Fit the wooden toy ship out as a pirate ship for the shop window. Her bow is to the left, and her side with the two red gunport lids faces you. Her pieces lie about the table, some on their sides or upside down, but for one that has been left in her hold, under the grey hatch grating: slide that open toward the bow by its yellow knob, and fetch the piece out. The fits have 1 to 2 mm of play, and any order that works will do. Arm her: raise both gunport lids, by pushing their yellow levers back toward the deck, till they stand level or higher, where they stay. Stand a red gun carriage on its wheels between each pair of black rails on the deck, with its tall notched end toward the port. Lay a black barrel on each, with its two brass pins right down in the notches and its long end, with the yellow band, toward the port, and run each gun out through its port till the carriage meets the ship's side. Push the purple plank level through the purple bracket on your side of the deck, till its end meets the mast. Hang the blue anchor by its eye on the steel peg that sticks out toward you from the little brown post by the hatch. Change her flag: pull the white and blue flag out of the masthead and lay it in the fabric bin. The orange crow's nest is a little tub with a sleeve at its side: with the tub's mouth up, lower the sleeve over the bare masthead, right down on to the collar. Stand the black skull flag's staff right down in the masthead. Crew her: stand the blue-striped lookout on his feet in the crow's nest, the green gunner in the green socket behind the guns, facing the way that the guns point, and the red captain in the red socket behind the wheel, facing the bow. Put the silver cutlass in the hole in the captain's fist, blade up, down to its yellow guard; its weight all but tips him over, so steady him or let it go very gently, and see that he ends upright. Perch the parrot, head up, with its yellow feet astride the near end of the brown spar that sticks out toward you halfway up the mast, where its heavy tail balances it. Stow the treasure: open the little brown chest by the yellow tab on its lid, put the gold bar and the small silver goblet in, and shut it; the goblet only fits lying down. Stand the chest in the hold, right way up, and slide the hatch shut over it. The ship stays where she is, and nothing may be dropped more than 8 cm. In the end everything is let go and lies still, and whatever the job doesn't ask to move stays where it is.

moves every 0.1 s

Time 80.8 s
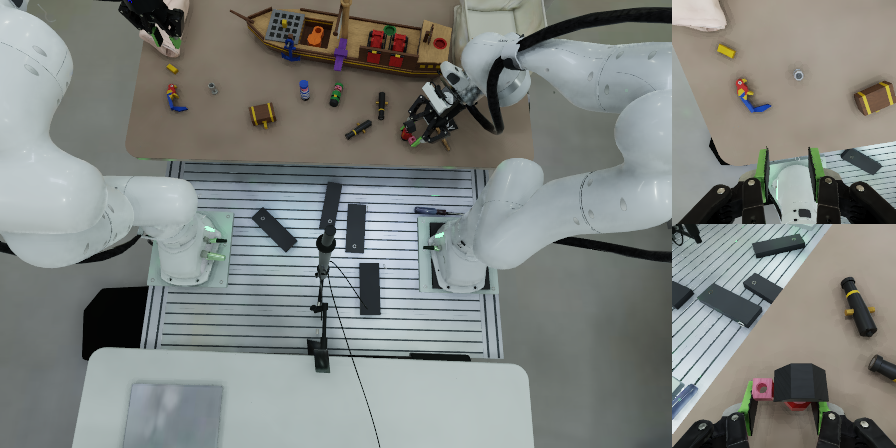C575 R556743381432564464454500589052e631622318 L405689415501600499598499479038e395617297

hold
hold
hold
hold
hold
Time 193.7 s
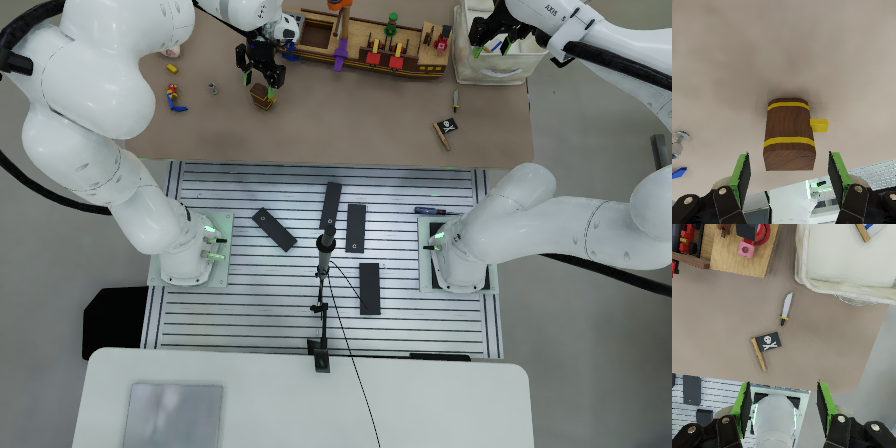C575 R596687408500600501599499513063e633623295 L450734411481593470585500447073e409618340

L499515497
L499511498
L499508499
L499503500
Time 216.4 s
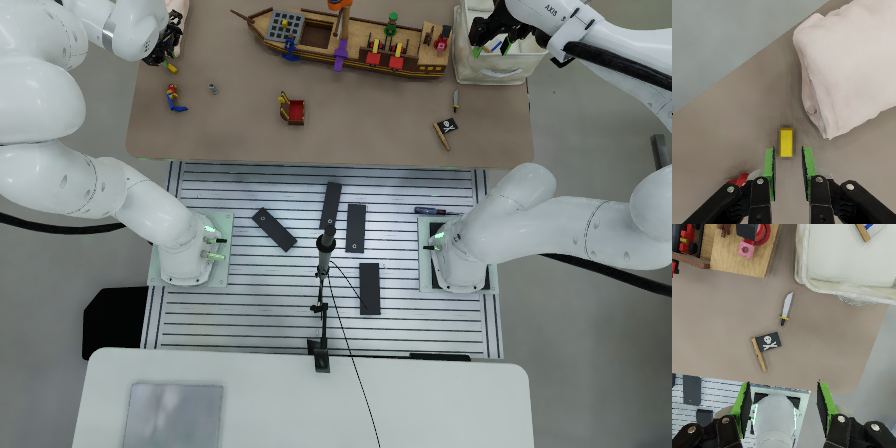C575 R596687407500600501599500513063e633623295 L380738442476594523561496579027e385615329

L496511501
L498514504
L497519505
L497519505
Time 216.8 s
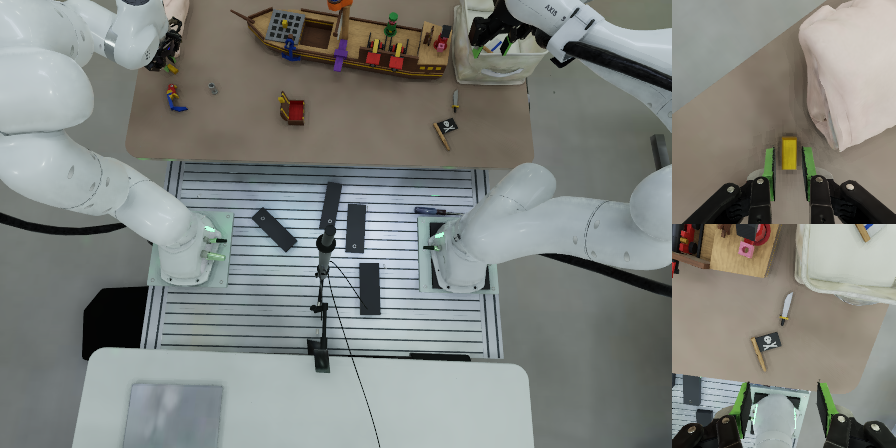C575 R596687407500600501599500513063e633623295 L379743443477594524561495579027e387615332

L498515504
L498510503
L498508502
L499504502
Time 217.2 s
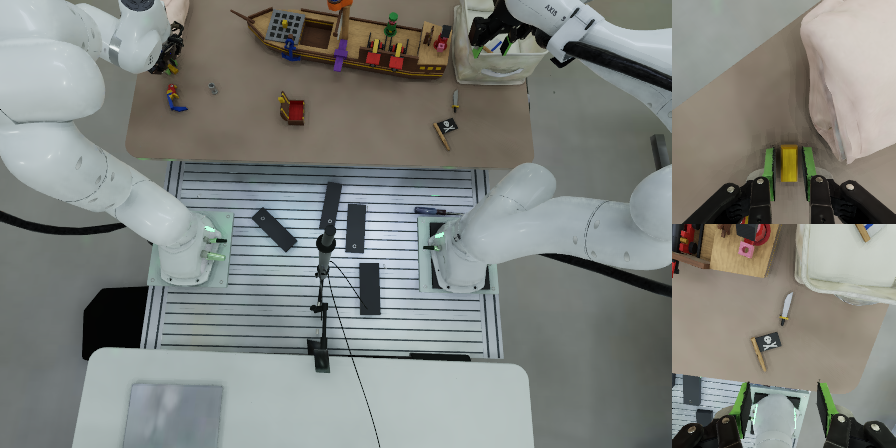C575 R596687407500600501599499513063e633623295 L379748444477594524561495579027e389616336

L500502501
hold
hold
L499500501500500501474
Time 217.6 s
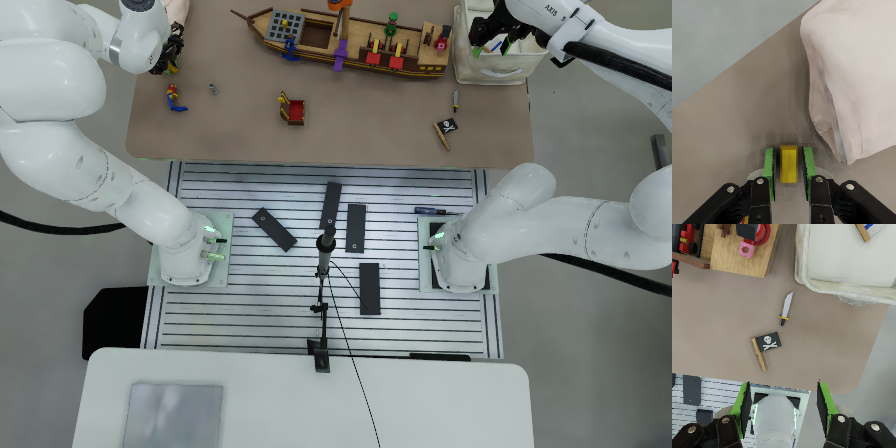C575 R596687407500600501599499513063e633623295 L379748444477594524561495579025e390616337

L499501501500500501474
L499501501500500500477
L500501500499500500485
L501489500499500500485
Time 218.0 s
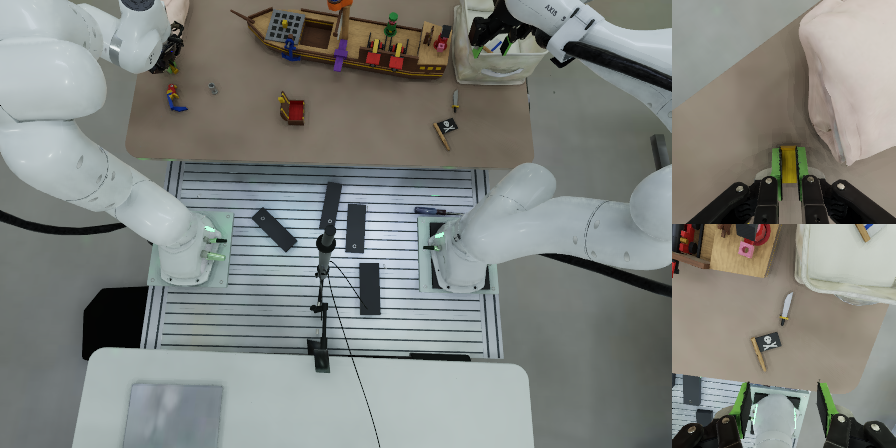C575 R596687407500600501599499513063e633623295 L379748444477594524561495579015e390616337

L501477499500500500485
L513462495500499500490
L524457488499497500490
L537453485499495500490
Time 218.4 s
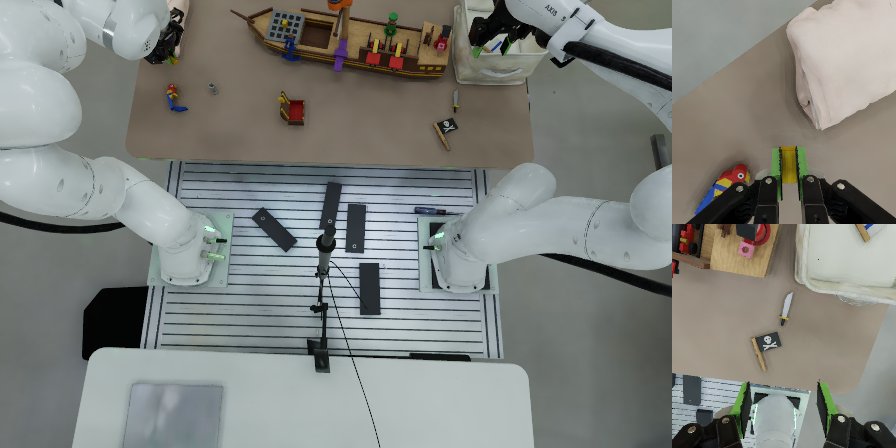C575 R596687407500600501599499513063e633623295 L386733442477594523559495580015e383615325

L541450484499495500490
L541449483499495500490
L541449482499494500490
L541449483499494500490
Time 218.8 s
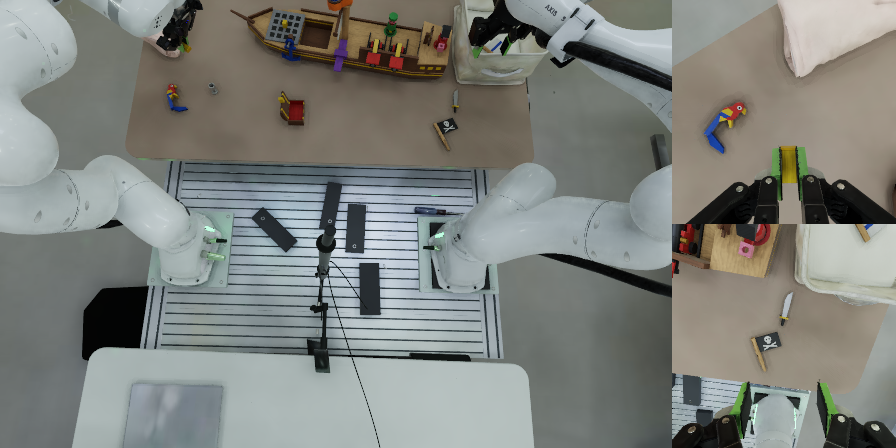C575 R596687407500600501599499513063e633623295 L401715436475595521554495584015e378615315

L541449483499495500490
L541449483499495500490
L541449483499494500490e510499495
L543451482499493500490e514498499
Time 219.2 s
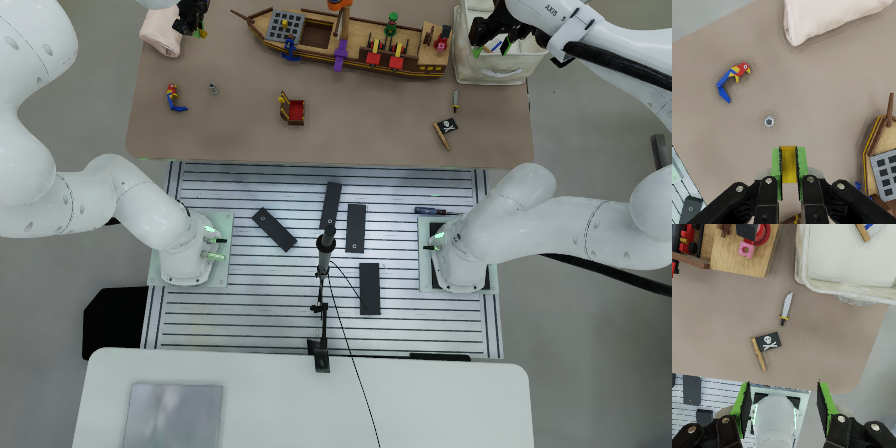C575 R596687407500600501599499513063e633623295 L421691428474595518546496589015e380615312

L543452482499493500490
L548462480498491500490
L552468477498489500490
L557480473498486501490
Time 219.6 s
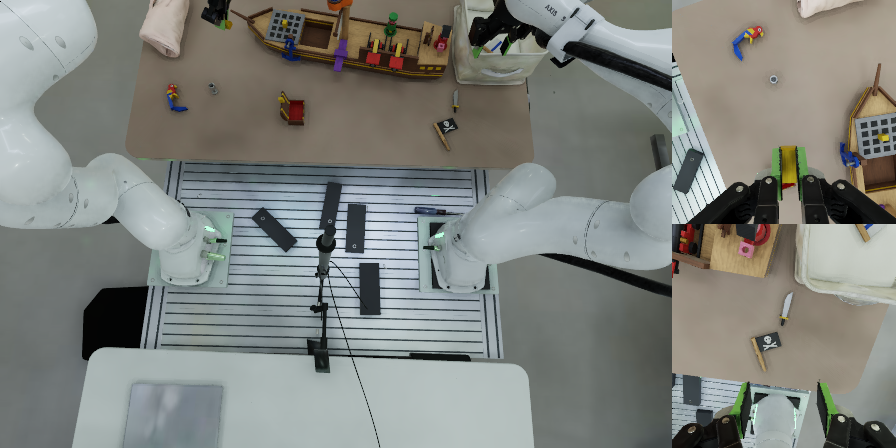C575 R596687407500600501599499513063e633623295 L442677419472595513532497595015e387614316

L558487471499484501490
L556502470499484501490
L555512471499484502490
L543532477499487502490
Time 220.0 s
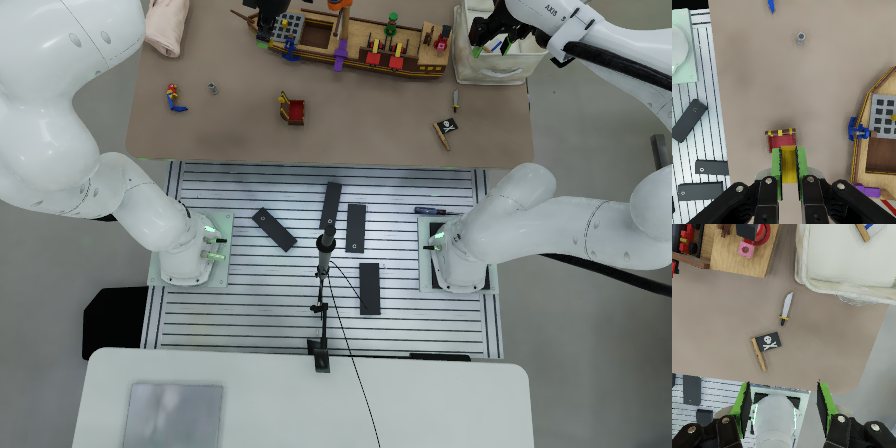C575 R596687407500600501599499513063e633623295 L465680406468595505510499599015e397614322

L534545483499491501490
L517559490500495499490
L508564494
L503566497
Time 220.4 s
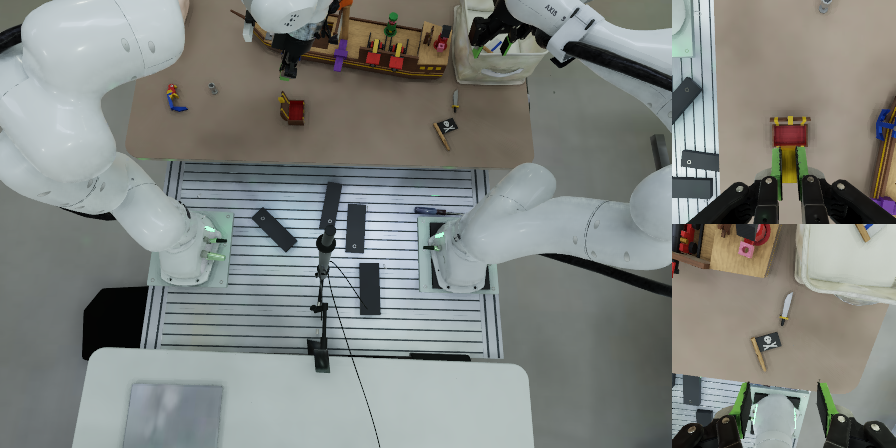C575 R596687407500600501599499513063e633623295 L472704402467594502504499600015e403615326

L504566498
L505562498
L504558498
L503545499
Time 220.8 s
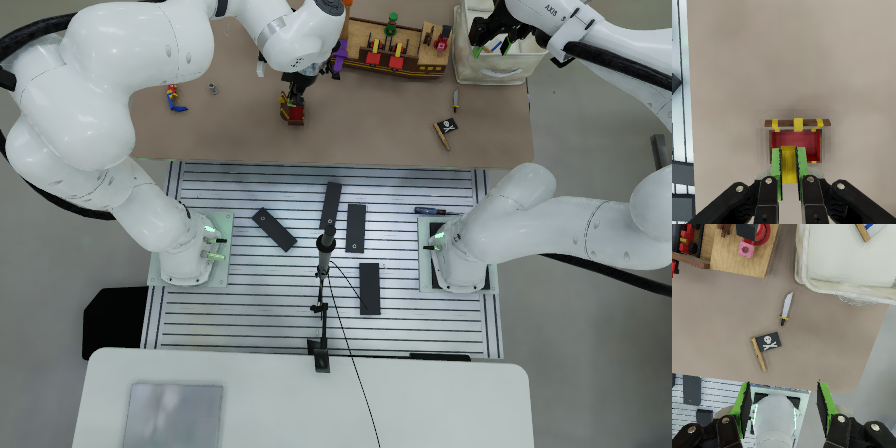C575 R596687407500600501599499513063e633623295 L474727401467595502504499600015e408616331

L502536500
L501524501
L500518501
L500508501
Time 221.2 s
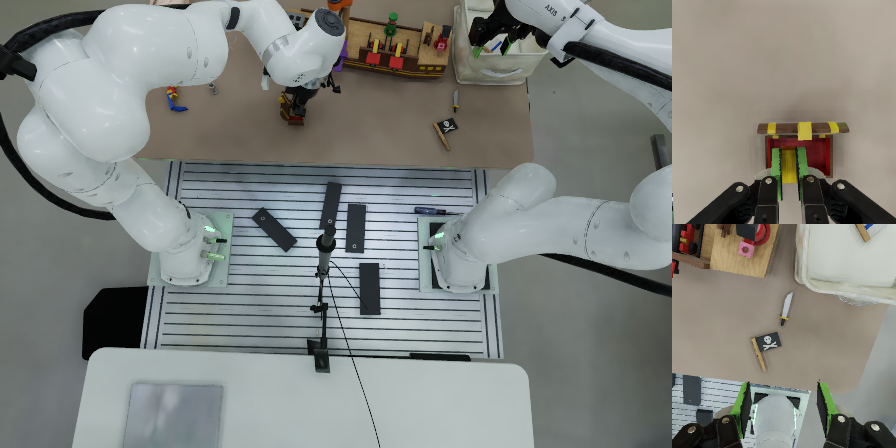C575 R596687407500600501599499513063e633623295 L474740401467595502504499600015e412617335

hold
L500498501
L499498501
hold
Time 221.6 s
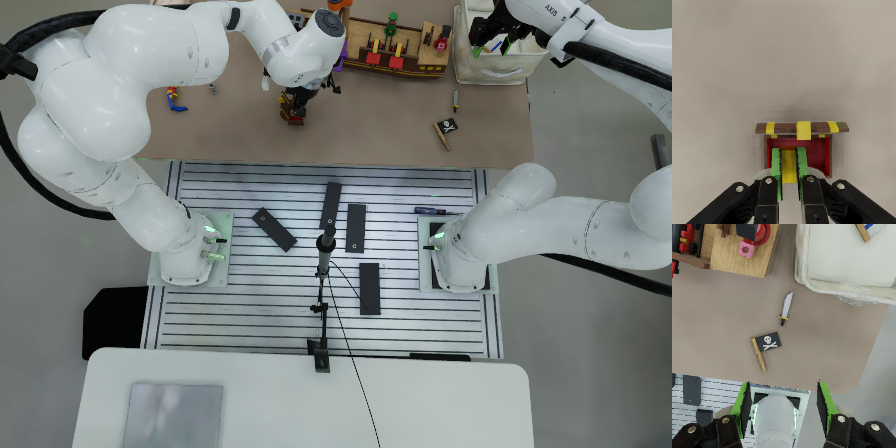C575 R596687407500600501599499513063e633623295 L475740401468595502504499600015e412617335

hold
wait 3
L499502500499501502490
L498505501499502503490
L500508501
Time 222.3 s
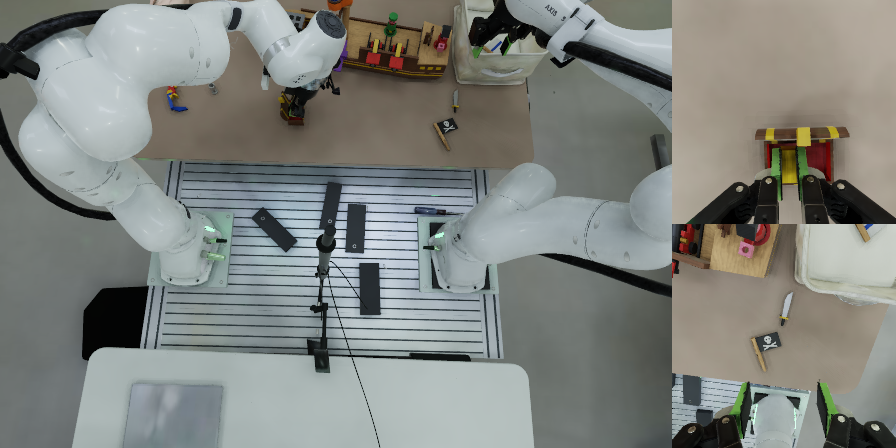C575 R596687407500600501599499513063e633623295 L473741401465594502505500600015e413618335

L502508501
L502507501
L501508501
L501509501
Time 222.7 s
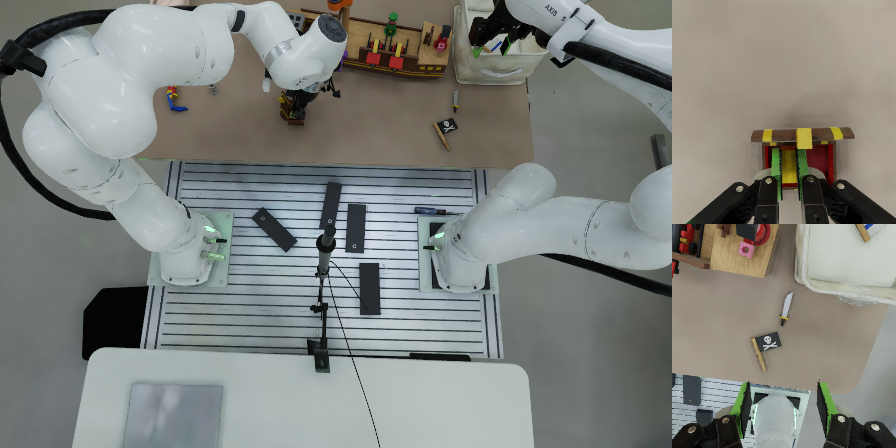C575 R596687407500600501599499513063e633623295 L473744401465594502506500600015e414618336

L501509501
L501508501
L501508501
L501505501
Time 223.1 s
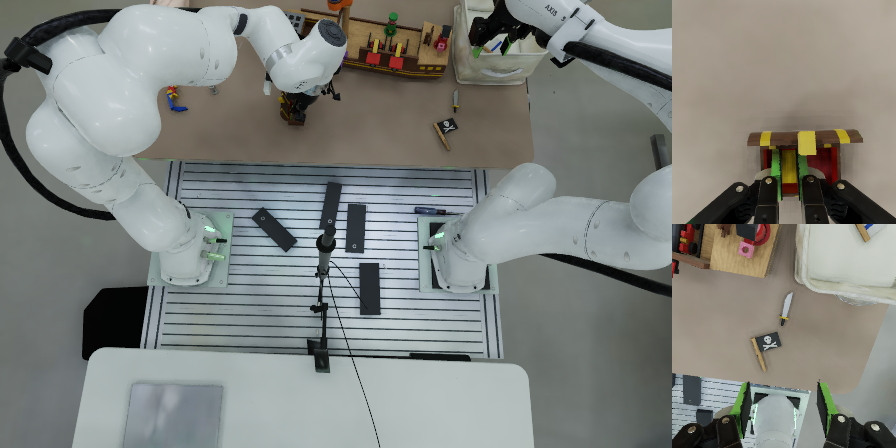C575 R596687407500600501599499513063e633623295 L473746401465594502506500600015e415619337

L501503501
L501502501
L501502501
L501502501
L501502501
L501502501
L501502501
L501502501
L501502501
L501502501
L501502501
L501502501
L501501501500500500514
L501501501500500500506
